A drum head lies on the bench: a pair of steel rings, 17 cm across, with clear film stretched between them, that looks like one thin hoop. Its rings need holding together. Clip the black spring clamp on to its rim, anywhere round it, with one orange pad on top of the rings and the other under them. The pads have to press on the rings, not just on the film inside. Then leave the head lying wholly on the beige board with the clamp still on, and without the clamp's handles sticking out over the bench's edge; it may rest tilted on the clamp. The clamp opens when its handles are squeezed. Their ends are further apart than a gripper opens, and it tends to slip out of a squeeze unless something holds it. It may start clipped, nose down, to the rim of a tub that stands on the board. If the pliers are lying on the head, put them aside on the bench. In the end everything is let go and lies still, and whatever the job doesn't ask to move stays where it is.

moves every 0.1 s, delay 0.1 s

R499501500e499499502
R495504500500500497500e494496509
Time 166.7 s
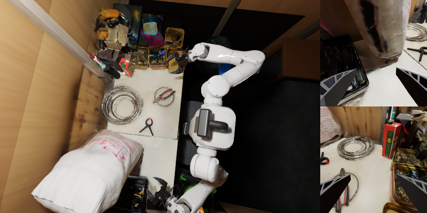C582 R511784363419556481477499597089e627716344 L480786159430560539551503586090e587768179

R490509499501500494500e487491519
R484514497502499492500e480488527
R481520492502497490500e472487532
R480525487503496488500e465487536
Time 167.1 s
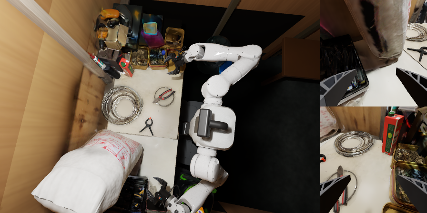C582 R505790362426565482476500597089e619713353 L480786159430560539551503586090e587768179

R481530482503496486500e458488536
R482535475504495485500e451491535
R485539469505494485500e445496532
R491541461505492484500e441501528
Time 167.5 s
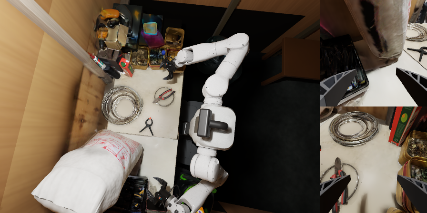C582 R498804353443580484472499596089e601710366 L480786159430560539551503586090e587768179

R496542456505490484500e440507522
R500540453505490486500e441512516
R506537453505490487500e445516509
R510532453504489488500e451519504
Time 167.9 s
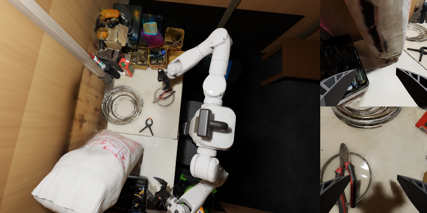C582 R499821336464592486460499592089e578713373 L480786159430560539551503586090e587768179

R510526457504490490500e457519500
R510521465503491492500e465517498
R509516472502493495500e475513497
R505509485501496497500e486508498
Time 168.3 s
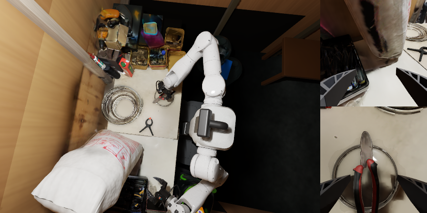C582 R502829322476596487449499586089e564719374 L480786159430560539551503586090e587768179

R504504493e494503499
hold
hold
hold
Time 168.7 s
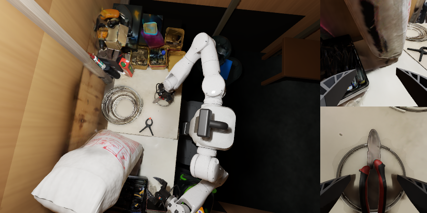C582 R504830320478597486447500585089e561721373 L480786159430560539551503586090e587768179

hold
R500502500500500500492
R500504499500500500492
R501504499
R502505500501499500500
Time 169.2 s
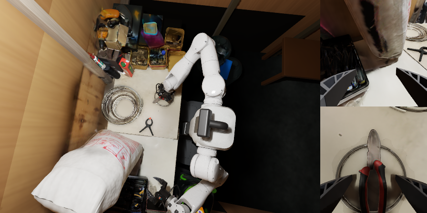C582 R503831319478597486447501585082e561721373 L480786159430560539551503586090e587768179

R501504500
R501503500
R501504500
R501505500
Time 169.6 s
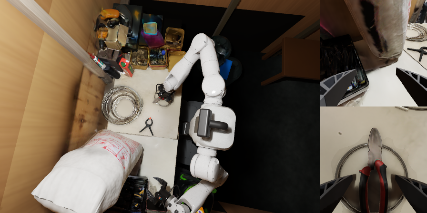C582 R504833319478597486447500585082e560722373 L480786159430560539551503586090e587768179

R501505500
R501503500
R501504501
R500504500500499500500
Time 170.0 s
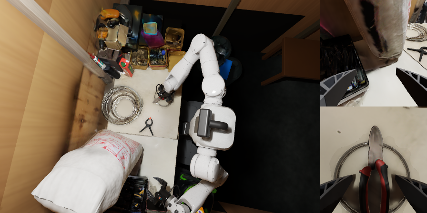C582 R504834319478597486447500585082e559722373 L480786159430560539551503586090e587768179

R501505500
R501505500
R501504500
R501503500
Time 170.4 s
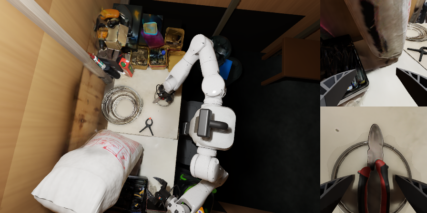C582 R504836319478597486446500584082e558723373 L480786159430560539551503586090e587768179

R501504500
R501505500
R501505499
R501504500
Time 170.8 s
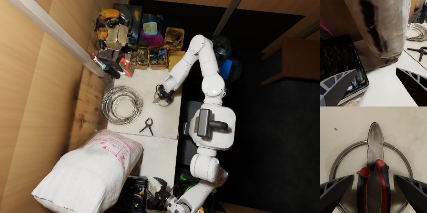C582 R504837319478597486446500584082e557723372 L480786159430560539551503586090e587768179

R501504500
R501504500
R501505500
R501505500
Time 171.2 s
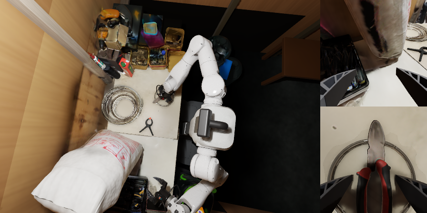C582 R504839319478597486446500584082e557724372 L480786159430560539551503586090e587768179

R501504500
R500500500
R500500500
hold
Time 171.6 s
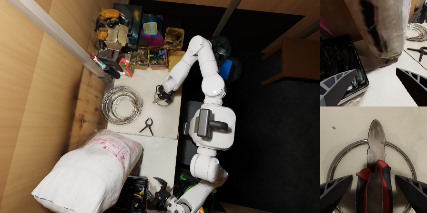C582 R503839319478597486446500584082e556724372 L480786159430560539551503586090e587768179

hold
R500498500
R500496500
R500497500500500500460
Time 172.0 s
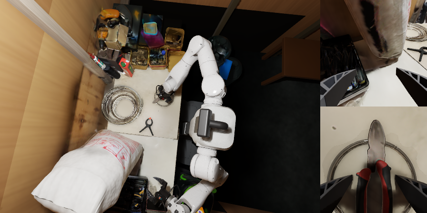C582 R503838319478597486446500584082e556724372 L480786159430560539551503586090e587768179

R500499500500500500460
R500500500500500500460
R500500500500500500460
R500499500500500500460
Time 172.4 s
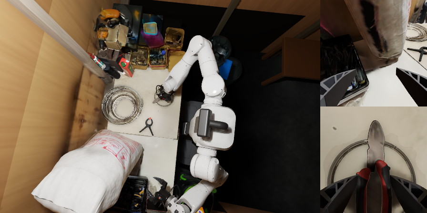C582 R503838319478597486446500584058e557724372 L480786159430560539551503586090e587768179

R500499500500500500460
R500490500
R500480500
R498467499
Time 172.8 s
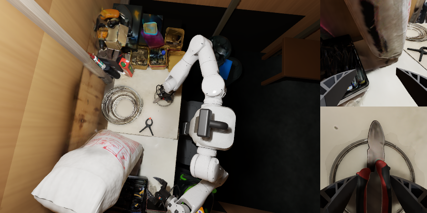C582 R504835319479597486446500584058e559722373 L480786159430560539551503586090e587768179

R498459499
R497453499
R497451499
R496450498
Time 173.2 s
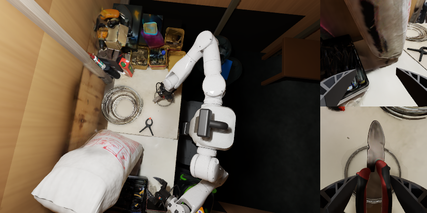C582 R504817319480597486446500584058e567717374 L480786159430560539551503586090e587768179

R496450498
R496470499
R497490500
hold
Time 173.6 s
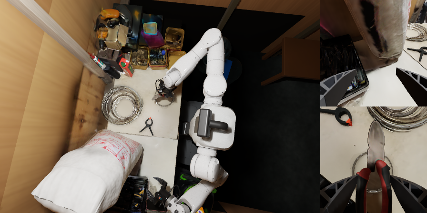C582 R504805319479597486446500584058e572713374 L480786159430560539551503586090e587768179

hold
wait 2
R499500498e499500500
R497503495499498500490e494502500
R494506491499496500490e487504500
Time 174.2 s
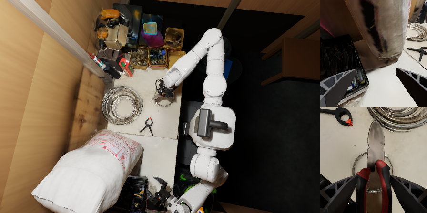C582 R503805318479597485445501583058e571714374 L480786159430560539551503586090e587768179

R491509487499495499490e479505500
R489512482498493498490e472507499
R488514477498492498490e466509497
R487517473498491498490e461510494
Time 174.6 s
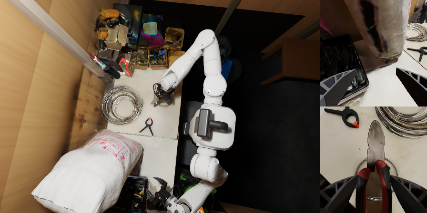C582 R499809311482597481437504578058e560717373 L480786159430560539551503586090e587768179

R487519467498489498490e456511490
R487520463498487498490e453512486
R487520459498486498490e450513481
R488521455499485498490e449513476
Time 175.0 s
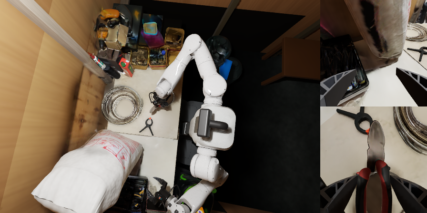C582 R494817296489596476425508565058e542721368 L480786159430560539551503586090e587768179

R490521451499484498490e448513469
R493521447499483498490e449513464
R495520445500483498490e452512458
R498519442500483499490e455511453
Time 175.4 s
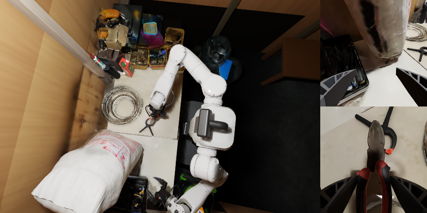C582 R491825275498596473412511546058e522726353 L480786159430560539551503586090e587768179

R501517440500482500490e459510449
R504516440500482500490e464508446
R506514439500482501490e470507443
R509511440500482502490e475505442
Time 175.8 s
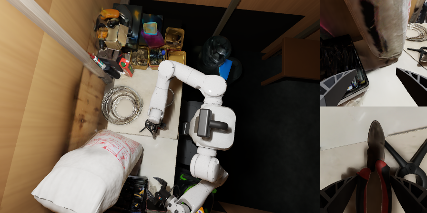C582 R492832250505596474403510521058e507729332 L480786159430560539551503586090e587768179

R512508440500482502490e481504441
R513507442500483503490e486502442
R514505444499484503490e491501444
R516502448500485503490e496500448
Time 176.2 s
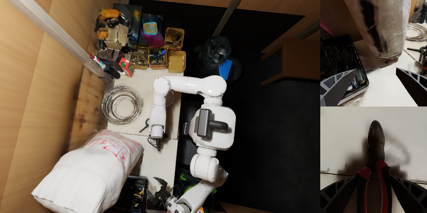C582 R498834227508596474400507496058e501730309 L480786159430560539551503586090e587768179

R516500452500487504490e500499451
R517499456499488503490e502498456
R516499462499489502490e504498462
R513498468500491503490e505498468
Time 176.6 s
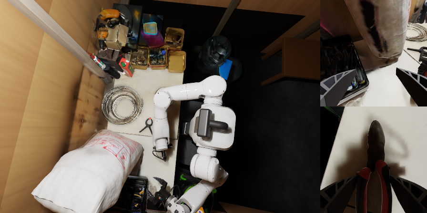C582 R504834209508597475402503479058e501730292 L480786159430560539551503586090e587768179

R511498474500493503490e505499475
R510498481499494502490e504499482
R505499489499497501490e503499490
R501500496e501500496
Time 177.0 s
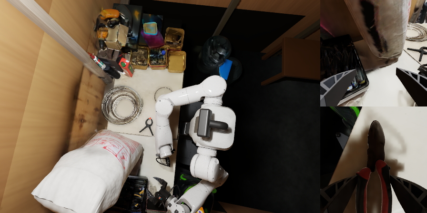C582 R508833201508597475404500471058e503729283 L480786159430560539551503586090e587768179

hold
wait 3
R500502499
R500503499
R501504500
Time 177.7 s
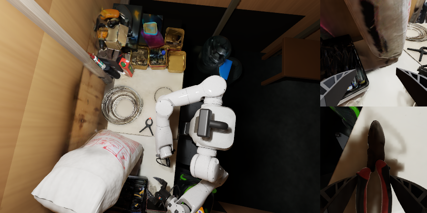C582 R508834201507597475404500471058e503730283 L480786159430560539551503586090e587768179

R501505500
R500503499
R500503499
R500504500e502508502
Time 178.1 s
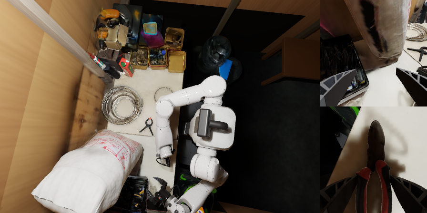C582 R508835201507597475404500471058e504731282 L480786159430560539551503586090e587768179

R501505500e503510502
R501504499
R500502499
R500503500
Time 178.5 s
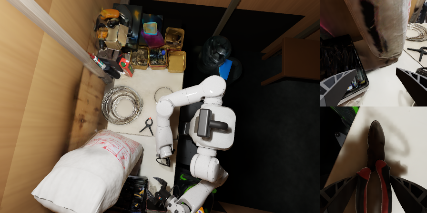C582 R508837201507597475404500471058e504733283 L480786159430560539551503586090e587768179

R500504500
R501504500
R500504500
R501503499
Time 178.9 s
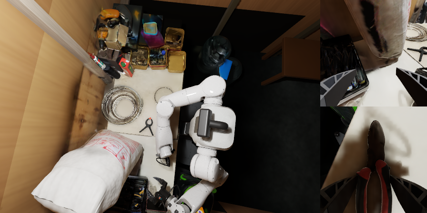C582 R508839201507597475404500471058e505734283 L480786159430560539551503586090e587768179

R500503500e503509502
R501504499e503510502
R501505499
R500504500
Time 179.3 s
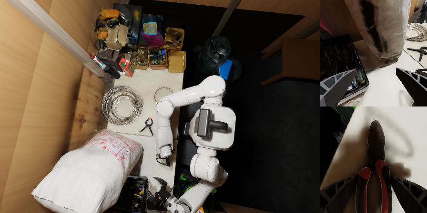C582 R508840201508597475404500471058e505736283 L480786159430560539551503586090e587768179

R500504500
R500500500
hold
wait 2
R500501500500500500522
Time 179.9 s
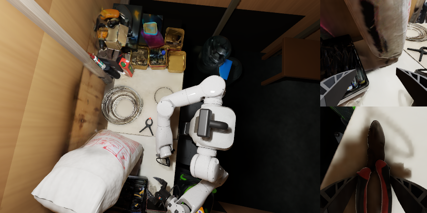C582 R508840200508596475404500471058e505736283 L480786159430560539551503586090e587768179

R500500500500500500522
R500500501500500500518
R500501501
hold
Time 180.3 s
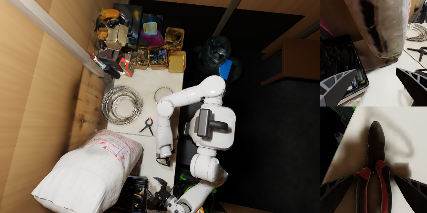C582 R508840200508596475404500471079e505736283 L480786159430560539551503586090e587768179

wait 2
R500488500
R500475500
R497463502
R495458507
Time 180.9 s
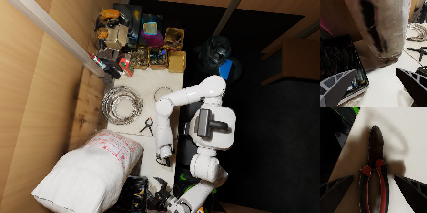C582 R508832201508597475404500471079e503731286 L480786159430560539551503586090e587768179

R490456513
R489456517
R493474511
R499491503e498488502
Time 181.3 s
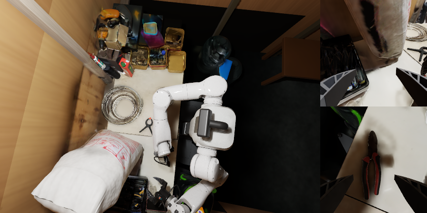C582 R503817207507597475404499471079e499723293 L480786159430560539551503586090e587768179

R503499500e499492497
hold
hold
hold
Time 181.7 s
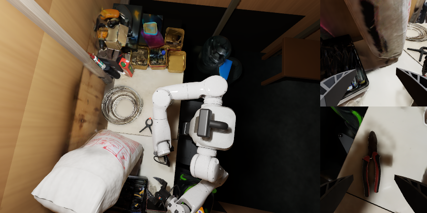C582 R504817207507596475404500471079e499720294 L480786159430560539551503586090e587768179

hold
R497503506501502499500e500497501
R488513523505506498500e499493504
R473525546510511499500e498488508
R459530566512517500500e497482511
R451528578513521500500e497479514
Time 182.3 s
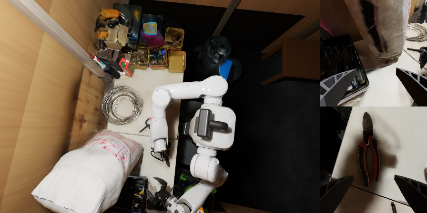C582 R496825222508598484401505486079e498716296 L480786159430560539551503586090e587768179

R445522584513523502500e498479514
R447514578511523504500e499480512
R456506566509519505500e500484510
R471502542506511504500e500490507
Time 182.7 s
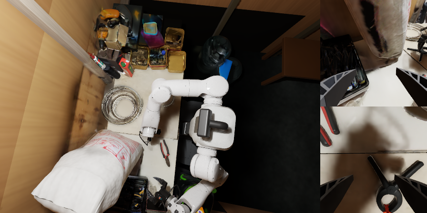C582 R476831253501600498402502519079e497709300 L480786159430560539551503586090e587768179

R488500517502504501500e500496502
R497500503
hold
hold
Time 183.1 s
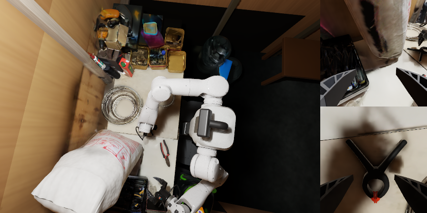C582 R473831257500600500402500522079e497707301 L480786159430560539551503586090e587768179

hold
hold
R499502500500501500486
R499503499500500500486
R500504499500500500492
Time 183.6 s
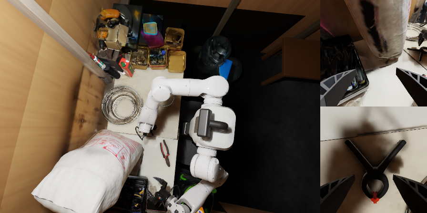C582 R473832257500600500403500522066e497707301 L480786159430560539551503586090e587768179

R500505499
R499504500
R499503500
R499504499
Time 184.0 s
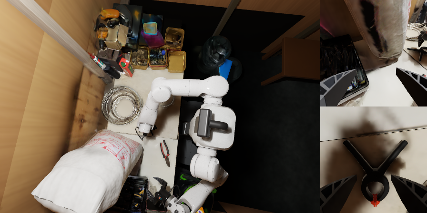C582 R472833257500600500403500523066e497709301 L480786159430560539551503586090e587768179

R500505499
R499505499
R499503500
R500503500
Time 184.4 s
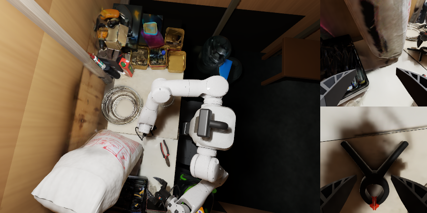C582 R472834257500600500403500523066e497710300 L480786159430560539551503586090e587768179

R500504499
R500505499
R500505499
R500503500
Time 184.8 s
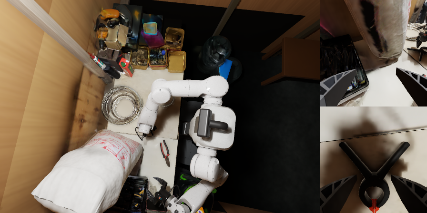C582 R472836256500600500403500523066e497711299 L480786159430560539551503586090e587768179

R500503500
R500504500
R500505500
R500505500
